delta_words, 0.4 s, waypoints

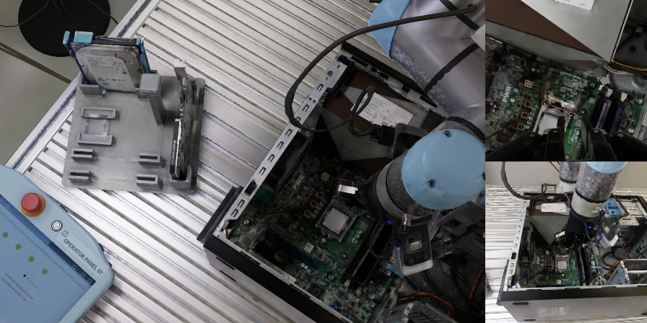R 185 878 204, -6 99 9, 96 8 -27, 23. Camera 951, 0 95 30, 100 0 0

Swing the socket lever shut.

R left 6 up 1 near 7 tipnear 2 ccw 1 tipright 2 close 1
